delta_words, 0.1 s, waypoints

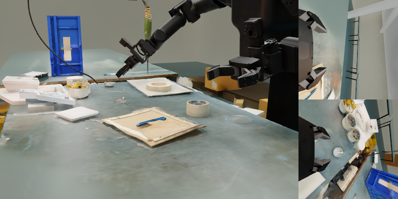R -161 269 1648, -69 71 16, 22 0 97, 72. L 182 145 779, -83 25 -49, -51 -1 86, 107. Camera 346, 0 24 97, 100 0 0

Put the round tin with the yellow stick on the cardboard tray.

R left 15 down 8 away 7 cw 4 open 1 L cw 1
